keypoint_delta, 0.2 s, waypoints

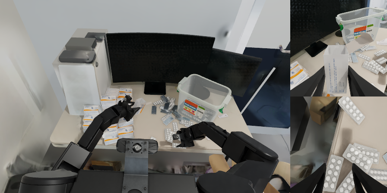R 195 897 571, -52 84 16, -18 -30 94, 47. L -40 714 679, 71 26 66, 64 16 -75, 39. Camera 945, 1 69 73, 100 -1 0

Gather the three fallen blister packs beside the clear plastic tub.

R499499495498498504496498494 L500500500497500503503501497
